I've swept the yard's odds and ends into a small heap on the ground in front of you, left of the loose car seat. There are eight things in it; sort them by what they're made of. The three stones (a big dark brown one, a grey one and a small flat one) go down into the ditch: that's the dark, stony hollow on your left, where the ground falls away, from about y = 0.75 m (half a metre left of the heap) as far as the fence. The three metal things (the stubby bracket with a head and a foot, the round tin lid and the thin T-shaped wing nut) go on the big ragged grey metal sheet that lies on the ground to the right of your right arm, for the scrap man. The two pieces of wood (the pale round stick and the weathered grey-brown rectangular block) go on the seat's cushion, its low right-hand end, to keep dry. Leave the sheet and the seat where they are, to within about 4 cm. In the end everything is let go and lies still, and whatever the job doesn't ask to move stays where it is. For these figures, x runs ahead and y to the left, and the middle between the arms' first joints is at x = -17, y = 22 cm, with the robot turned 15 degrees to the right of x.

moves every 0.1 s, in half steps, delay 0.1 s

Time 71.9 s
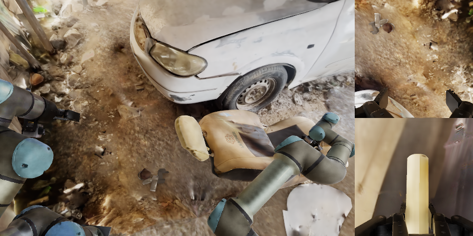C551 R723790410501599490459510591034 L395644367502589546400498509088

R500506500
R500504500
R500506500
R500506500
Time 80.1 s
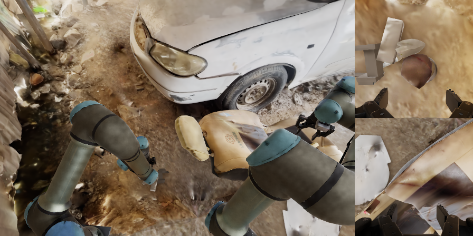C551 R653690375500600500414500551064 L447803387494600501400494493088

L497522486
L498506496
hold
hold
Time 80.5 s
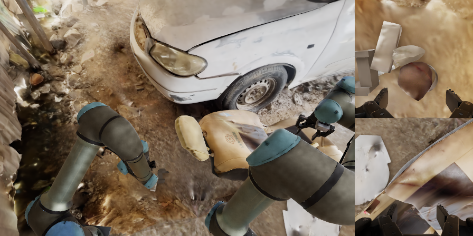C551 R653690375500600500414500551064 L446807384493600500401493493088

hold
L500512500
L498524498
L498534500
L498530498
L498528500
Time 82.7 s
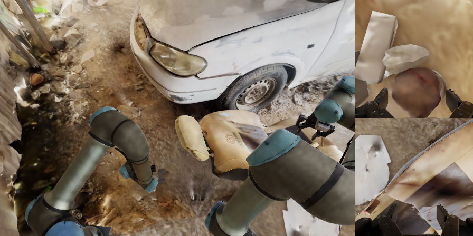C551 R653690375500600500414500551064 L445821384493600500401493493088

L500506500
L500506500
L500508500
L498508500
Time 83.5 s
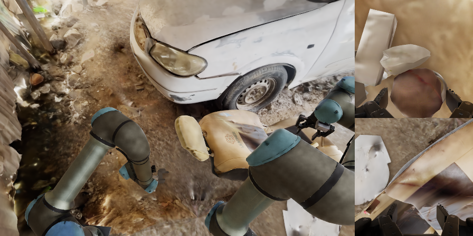C551 R653690375500600500414500551064 L445823384493600500401493493088

L500502500498500500460
L498502500498500500460
L500500500498500500460
L500500502500500500460
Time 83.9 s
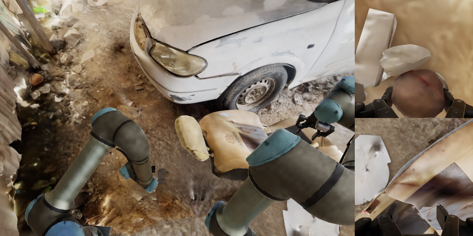C551 R653690375500600500414500551064 L445824384493600499401493493074

L500500500500500500460
L500500500500500500460
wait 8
L500480500
L500460500
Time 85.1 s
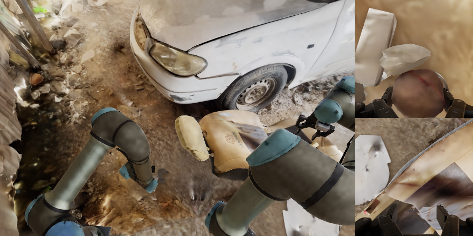C551 R653690375500600500414500551064 L445824384493600499401493493074

L498430502
L496418502
L484406501502498498490
L472404501
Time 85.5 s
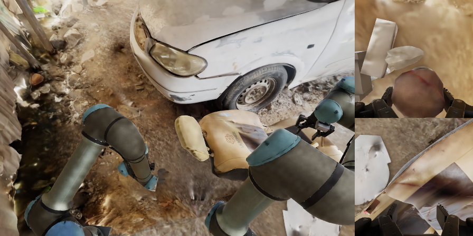C551 R653690375500600500414500551064 L444812384493600499401493493074

L452402501502494498490
L440402501500492496490
L426406500502490496490
L424406500502490496490
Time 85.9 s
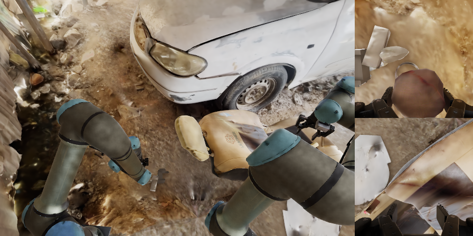C551 R653690375500600500414500551064 L435794383495600499401494489074

L422408500502490496490
L422408502500490496490
L422408500500492496490
L422408500502492496490
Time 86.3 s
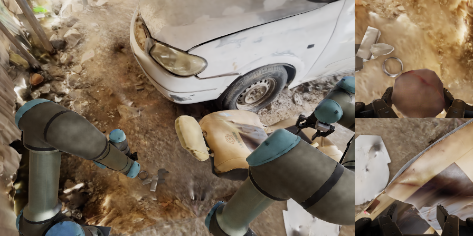C551 R653690375500600500414500551064 L421778383497600499402497483074

L422408500502490496490
L420408500502490496490
L450442501500494498490
L480474501
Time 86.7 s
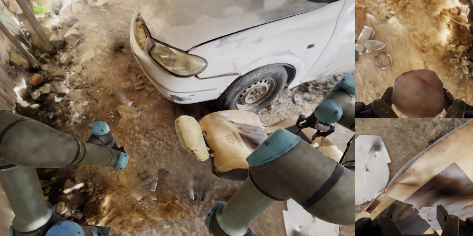C551 R653690375500600500414500551064 L407761383499600500403499477074

hold
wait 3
L496502508
L487508527502496498490
L473518556502492498490
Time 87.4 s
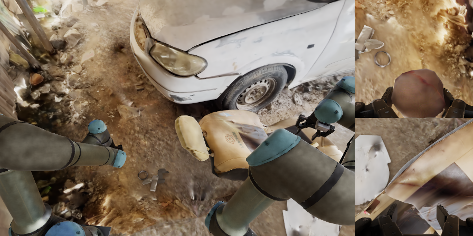C551 R653690375500600500414500551064 L406760384500600500403500476074

L454530583502486496490
L433542606502482496490
L408558619502478496490
L381574628502476496490
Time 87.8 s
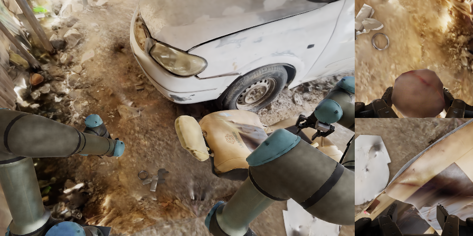C551 R653690375500600500414500551064 L397766400502600501405502468074

L351592630502474496490
L320608624504472494490
L293626607504470494490
L270638584506470494490
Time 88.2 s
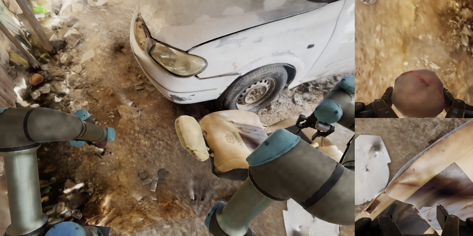C551 R653690375500600500414500551064 L369782423505600504412506452074

L255650555506470496490
L247658523506470496490
L247664491504470498490
L256664461506470498490
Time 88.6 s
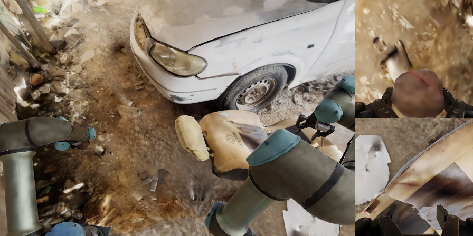C551 R653690375500600500414500551064 L324809433506599509423511437074

L272658434506472498490
L295648415506474498490
L323634407504478498490
L355618404504480500490
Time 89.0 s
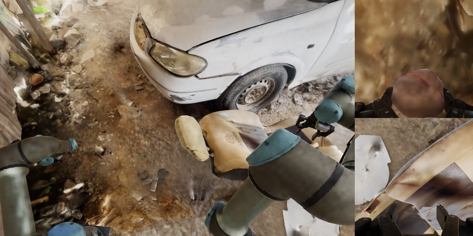C551 R653690375500600500414500551064 L283837421506599513436514425074

L385598412504484500490
L420572430502488500490
L452544456502494500490
L481520479
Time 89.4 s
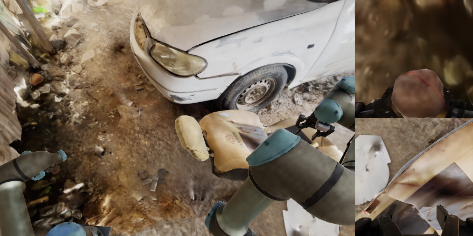C551 R653690375500600500414500551064 L264854407504599516443516419074

L496508492
hold
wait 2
L500504498
L500506498
